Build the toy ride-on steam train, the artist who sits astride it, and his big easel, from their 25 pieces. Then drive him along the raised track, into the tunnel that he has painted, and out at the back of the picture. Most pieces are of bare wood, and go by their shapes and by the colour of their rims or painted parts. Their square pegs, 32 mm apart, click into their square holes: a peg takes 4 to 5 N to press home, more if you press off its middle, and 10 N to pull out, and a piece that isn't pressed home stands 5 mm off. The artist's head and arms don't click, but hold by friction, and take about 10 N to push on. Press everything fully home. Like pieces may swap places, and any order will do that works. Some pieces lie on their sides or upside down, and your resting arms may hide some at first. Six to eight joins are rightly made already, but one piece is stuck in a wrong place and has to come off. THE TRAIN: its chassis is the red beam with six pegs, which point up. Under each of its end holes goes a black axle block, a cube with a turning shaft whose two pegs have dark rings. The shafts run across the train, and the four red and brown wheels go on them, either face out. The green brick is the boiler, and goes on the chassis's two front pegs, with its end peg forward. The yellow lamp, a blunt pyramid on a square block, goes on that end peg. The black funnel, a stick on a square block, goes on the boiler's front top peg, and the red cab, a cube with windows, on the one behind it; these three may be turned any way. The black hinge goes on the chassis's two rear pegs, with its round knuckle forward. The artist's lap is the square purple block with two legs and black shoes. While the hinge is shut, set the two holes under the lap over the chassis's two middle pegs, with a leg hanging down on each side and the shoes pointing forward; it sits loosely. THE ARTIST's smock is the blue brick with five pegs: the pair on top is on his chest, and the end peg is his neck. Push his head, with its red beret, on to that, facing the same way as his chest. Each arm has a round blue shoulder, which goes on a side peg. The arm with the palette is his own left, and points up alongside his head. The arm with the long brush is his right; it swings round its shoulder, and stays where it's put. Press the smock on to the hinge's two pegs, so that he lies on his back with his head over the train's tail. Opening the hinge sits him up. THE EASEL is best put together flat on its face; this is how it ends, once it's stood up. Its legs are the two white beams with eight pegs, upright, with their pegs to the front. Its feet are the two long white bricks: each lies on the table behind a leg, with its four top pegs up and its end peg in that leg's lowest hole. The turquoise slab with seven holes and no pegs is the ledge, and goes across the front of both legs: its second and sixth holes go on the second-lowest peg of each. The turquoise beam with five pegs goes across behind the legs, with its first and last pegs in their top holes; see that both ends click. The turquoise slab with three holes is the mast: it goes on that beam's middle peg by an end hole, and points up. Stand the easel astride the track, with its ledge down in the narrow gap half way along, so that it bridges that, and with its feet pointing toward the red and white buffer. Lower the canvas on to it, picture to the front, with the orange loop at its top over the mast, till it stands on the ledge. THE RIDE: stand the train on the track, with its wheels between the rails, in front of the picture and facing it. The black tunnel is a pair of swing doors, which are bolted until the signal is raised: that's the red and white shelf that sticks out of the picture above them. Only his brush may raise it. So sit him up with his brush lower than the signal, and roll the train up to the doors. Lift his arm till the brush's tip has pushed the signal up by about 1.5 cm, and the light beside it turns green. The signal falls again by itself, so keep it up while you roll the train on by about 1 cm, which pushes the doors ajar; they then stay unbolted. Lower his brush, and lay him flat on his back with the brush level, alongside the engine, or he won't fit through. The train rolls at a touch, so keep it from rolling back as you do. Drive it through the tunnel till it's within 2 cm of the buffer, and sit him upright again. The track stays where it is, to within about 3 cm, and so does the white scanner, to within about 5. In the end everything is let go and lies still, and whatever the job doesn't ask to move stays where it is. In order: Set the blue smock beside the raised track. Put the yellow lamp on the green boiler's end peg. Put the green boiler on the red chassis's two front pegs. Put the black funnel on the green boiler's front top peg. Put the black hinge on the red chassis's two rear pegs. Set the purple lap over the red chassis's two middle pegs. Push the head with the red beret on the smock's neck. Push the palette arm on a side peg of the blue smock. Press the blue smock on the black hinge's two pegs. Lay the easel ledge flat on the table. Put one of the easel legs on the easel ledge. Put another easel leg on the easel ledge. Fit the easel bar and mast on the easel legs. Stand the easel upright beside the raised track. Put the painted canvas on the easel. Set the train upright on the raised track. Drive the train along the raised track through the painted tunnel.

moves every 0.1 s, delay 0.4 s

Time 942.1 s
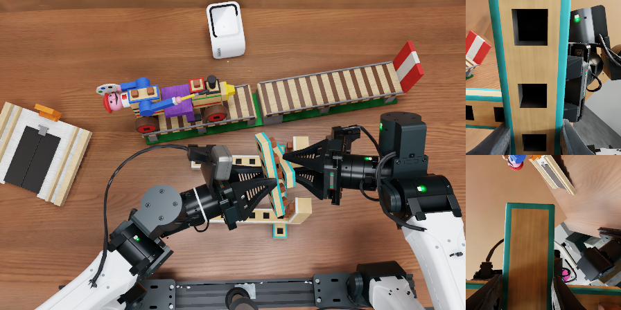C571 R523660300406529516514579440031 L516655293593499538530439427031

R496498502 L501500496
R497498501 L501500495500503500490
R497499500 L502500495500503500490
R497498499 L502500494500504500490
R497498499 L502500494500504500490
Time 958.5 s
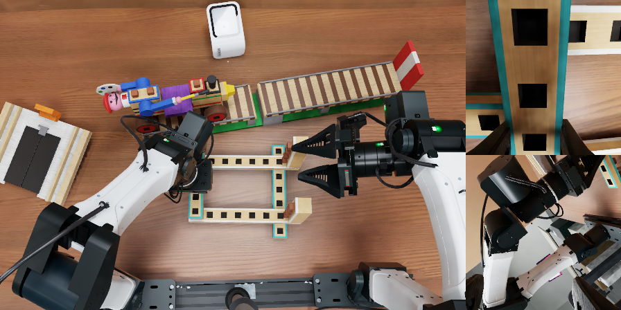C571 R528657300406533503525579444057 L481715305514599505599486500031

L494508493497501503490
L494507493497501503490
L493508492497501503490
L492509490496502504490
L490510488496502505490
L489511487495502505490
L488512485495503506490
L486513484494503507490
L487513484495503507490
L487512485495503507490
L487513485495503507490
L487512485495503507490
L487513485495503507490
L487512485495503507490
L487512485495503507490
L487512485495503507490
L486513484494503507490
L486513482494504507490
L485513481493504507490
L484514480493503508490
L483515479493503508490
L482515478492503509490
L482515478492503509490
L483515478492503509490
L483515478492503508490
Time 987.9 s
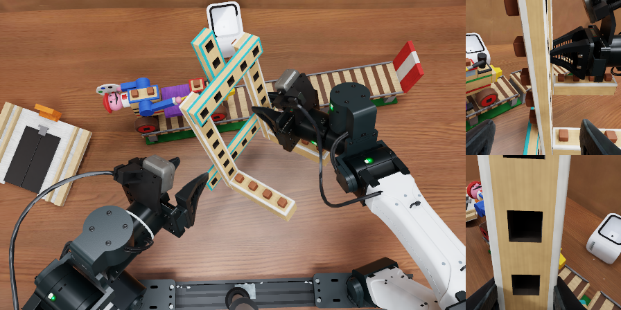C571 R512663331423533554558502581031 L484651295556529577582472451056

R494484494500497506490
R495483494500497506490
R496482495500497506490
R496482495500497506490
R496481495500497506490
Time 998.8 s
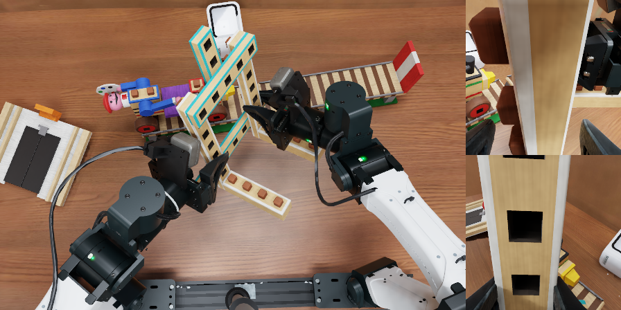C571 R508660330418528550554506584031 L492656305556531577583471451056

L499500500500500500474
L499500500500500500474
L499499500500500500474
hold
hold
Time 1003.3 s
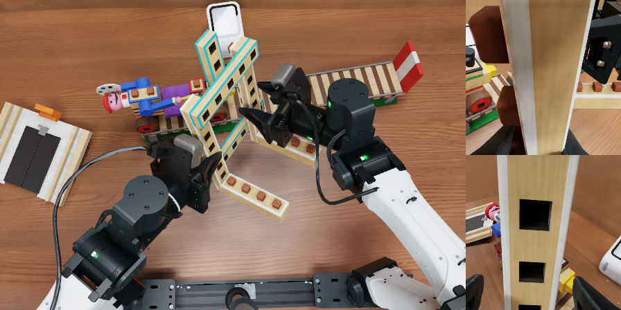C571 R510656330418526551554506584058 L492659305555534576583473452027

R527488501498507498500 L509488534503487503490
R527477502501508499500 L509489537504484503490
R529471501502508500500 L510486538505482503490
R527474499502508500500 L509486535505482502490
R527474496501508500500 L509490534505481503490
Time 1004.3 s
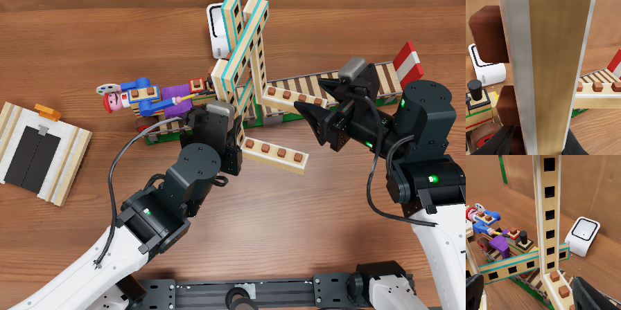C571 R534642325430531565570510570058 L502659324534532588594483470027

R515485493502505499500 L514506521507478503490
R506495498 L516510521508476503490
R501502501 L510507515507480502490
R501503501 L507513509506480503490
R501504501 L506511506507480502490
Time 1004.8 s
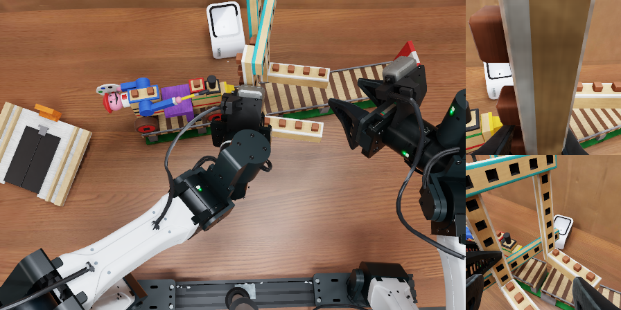C571 R544632321440530574579508560058 L510663334516527595599489487027

R501503502 L509512505507480502490
R501503502 L503509502504485503490
R501503502 L498509500504487502490
R501503502 L496506500504489500490
R501503502 L498508500503490500490
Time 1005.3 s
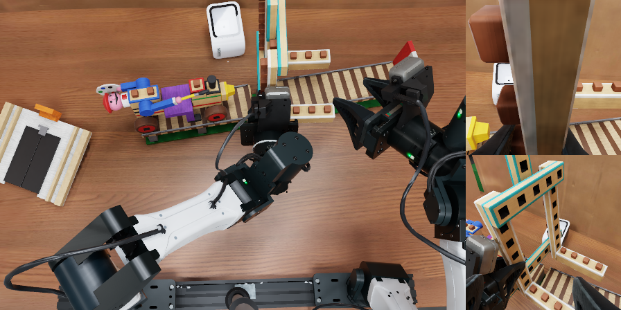C571 R545631321440530575579508560058 L519670338497520598600493504027

R501503502 L499511499502492502490
R500503502 L500510499502493501490
R500503501 L500509499502493501490
R500502501 L500509499501493502490
L500510499501494502490
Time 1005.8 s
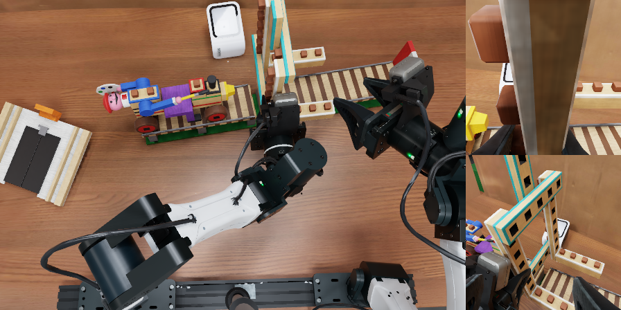C571 R545631321440530575579508560058 L519675339489517598599494512027

L500507499502494501490
L499504498502495500490
L498503498501495501490
L497503498500495502490
L498503498500496502490
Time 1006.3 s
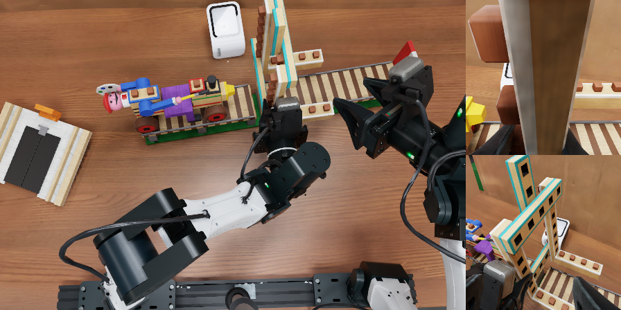C571 R545632321440530574579508561058 L520678339486515598599494515027

L498503498500496502490
L498503498500496502490
L498503499500496502490
L498503498500496502490
L498503498500496502490
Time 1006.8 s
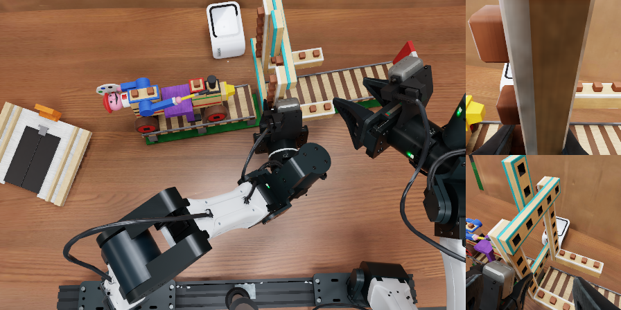C571 R545632321440530574579508561058 L520678339486515598599493515027

L498503498500496502490
L498503498500496502490
L498503498500496502490
L499502499501496501490
L499502500
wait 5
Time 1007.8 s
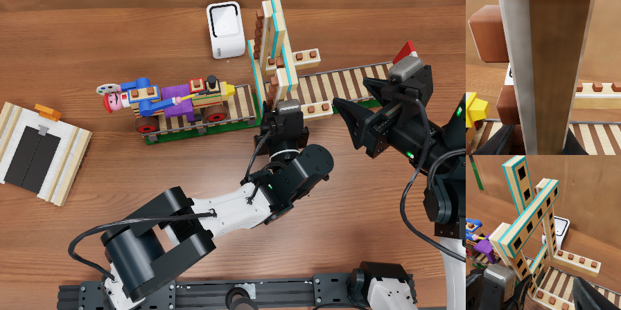C571 R545632321440530574579508561058 L520679338482514597598495519027

hold
hold
hold
L500506499
L501512498
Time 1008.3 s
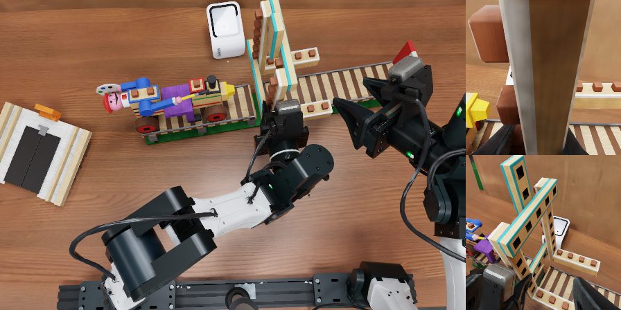C571 R545632321440530574579508561058 L520679338482514597598495519027

L500519497
L499524497
L496520501
L493516504498501503490
L493514507495501503490
L494515507492502504490
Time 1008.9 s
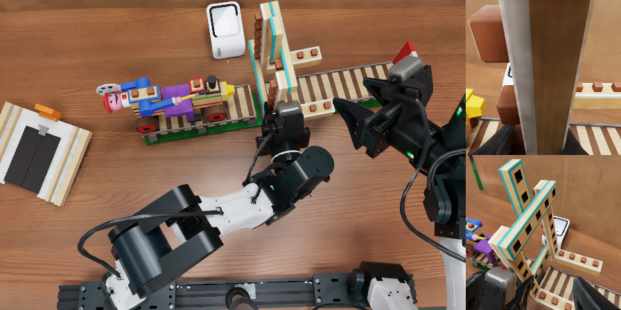C571 R545632321440530574579508561058 L521681339482512598598491519027

L495513507493502503490
L498506508497501498490
L500507507497501499490
L500508506496501501490
L500511505497501502490
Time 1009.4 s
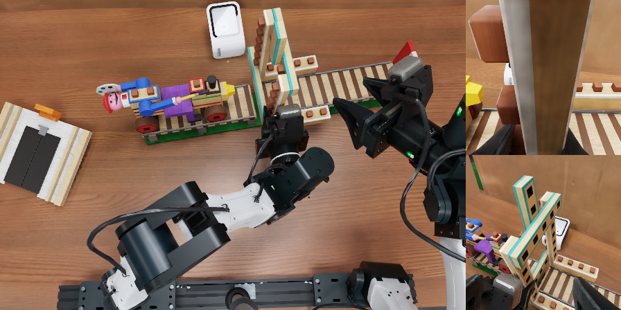C571 R545632321440530574579508561058 L521686339481517597598497519027

L499511504499501502490
L499511503
L498508502498500503490
L496507502498500504490
L496504502498500503490
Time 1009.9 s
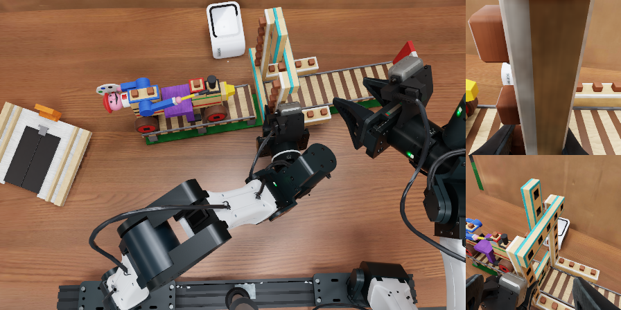C571 R545632321440530574579508561058 L522687340482518597598496519027

L497503502
L497503502
L497503502
L496503502
L496503502
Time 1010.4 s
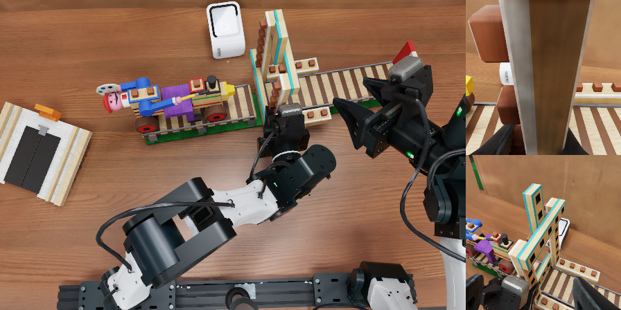C571 R545632321440530574579508561058 L522689340482518597598497519027

L496503502
L496503502
L496503502
L497503502
L497502502
L498501502
L498501501
L499501501
L499501501
L499501501
L499501501
L499501501
L499501501
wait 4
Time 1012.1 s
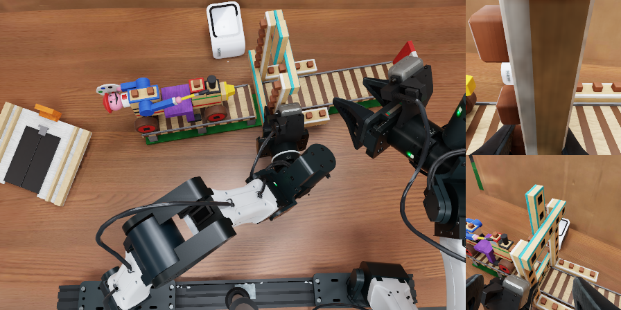C571 R545632321440530574579508561058 L522689341482519596598499519027

L499503500
L498506501
L498506500
L498509500
L498511500
L498513500
L497515500
L496513499
L496510498
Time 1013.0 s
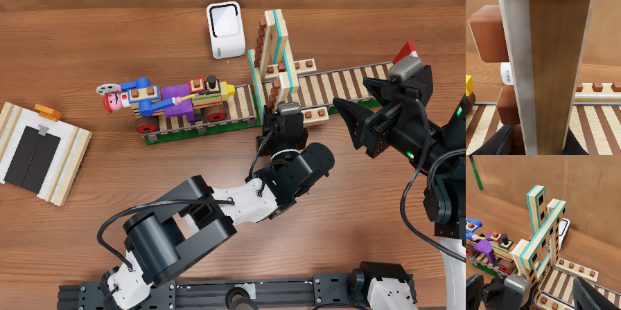C571 R545632321440530574579508561058 L522690341482519597598498519027

L497510497
L497510497
L497510497
L497510497
L497510497
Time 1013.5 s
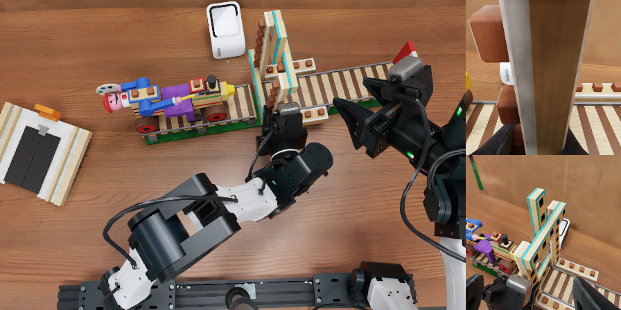C571 R545632321440530574579508561058 L521691342481518597598498519027

L497510497
L497510497
L498509497
L499504498
hold
L500498499
L500498499
L500498499
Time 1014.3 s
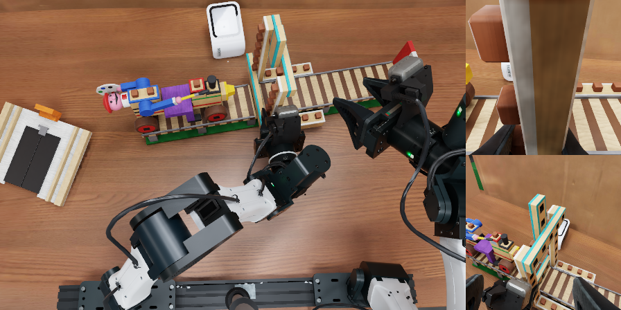C571 R545632321440530574579508561058 L521694341482519596598500519027

L500498499
L500498499
L500498500
L500497500
L500497500
L500497500
L500498500
L500497500
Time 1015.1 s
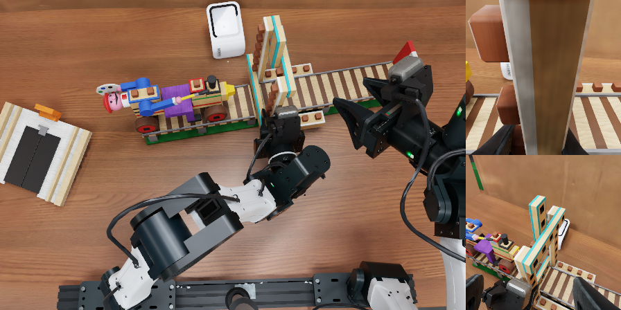C571 R545632321440530574579508561058 L521695341482519596598500519027

L500498500
L500497500
L500497500
L501504501498501500490
L501511502494502500490
L502517502492503500490
L503518504492502498490
L504521502492503501490
L504524500493504503490
L504528498494504504490
L504530497494504506490
L503529496494505506490
L503529497493505506490
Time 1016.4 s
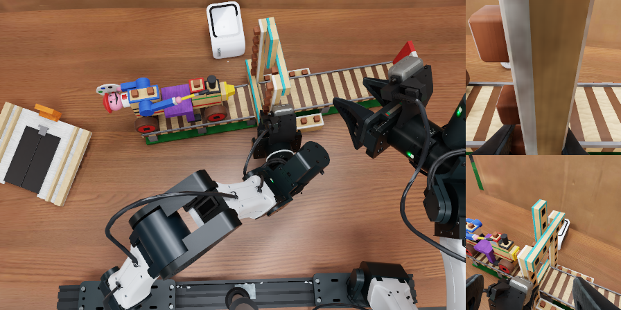C571 R545632321440530574579508561058 L520699342483526595598498519027

L502528497493505507490
L502519498495503505490
L501510500497502504490
L502511500497502504490
L502512500497502504490
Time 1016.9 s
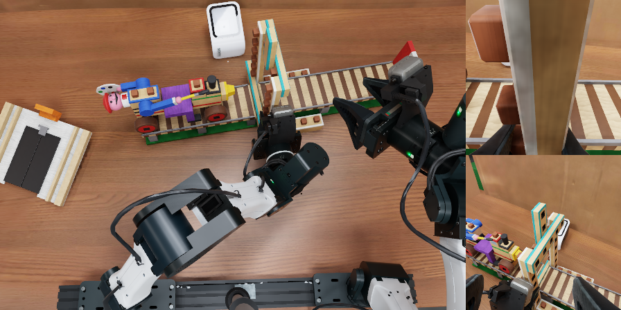C571 R545632321440530574579508561058 L520700342482526595598497519027

L502511500497502504490
L502511500497502504490
L502511500497502504490
L502511500497502504490
L502512500497502504490
L502511500497502504490
L502511500497502503490
L502511500497502503490
L502511500497502503490
L502511500497502503490
L502511500497502503490
L502511500497502503527
L502511500497502503527
L502510500497502503522
L502501500
L501495501
L501494501
L501494501
L501494501
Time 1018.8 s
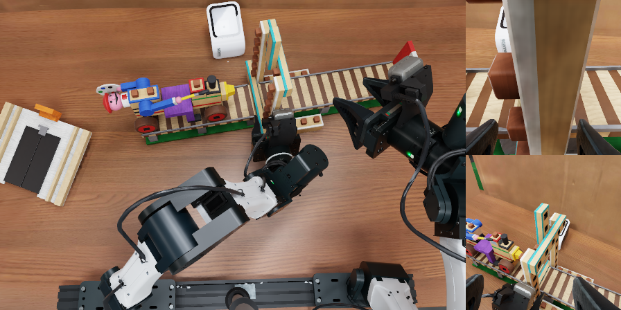C571 R545632321440530574579508561058 L520704342483528594598501517052

L500494501
L500494501
L500494501
L500494501
L500494501
L500494501
L501494501
L500494501
L501494501
L501494501
L501494501
L501494501
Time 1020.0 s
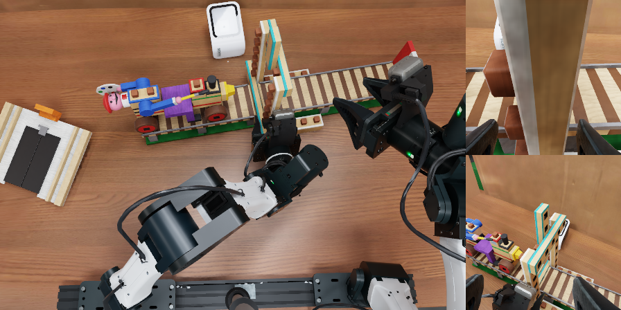C571 R545632321440530574579508561058 L520704342483529594599502517052

L501494501
L501494501
L500494501
L500495501
L500496500
L500495500
L500496500
L500496500
L500496500
L500495500
L500495500
L501489489502499498500
L503482478502499497500
L503475470504498496500
L504472463505497494500
L481468464503497498500
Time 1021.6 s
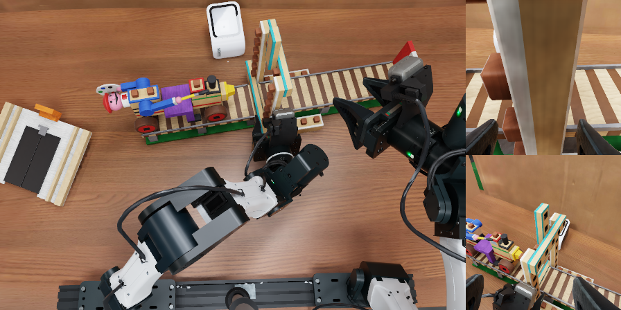C571 R545632321440530574579508561058 L520704342483529594599503517052

L459464468501496501500
L450465476500496502500
L453472482499497503500
L454484485497497505500
L464496489497498506500
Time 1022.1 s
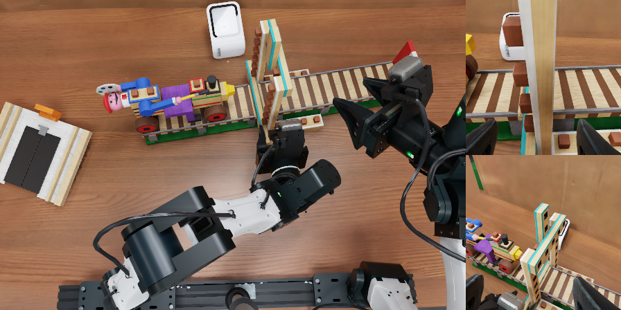C571 R545632321440530574579508561058 L519693330483529594599504516052

L464499491496499506500
L460502491493499509500
L453502491490499511500
L466502493493500507500
L467506493491501507500
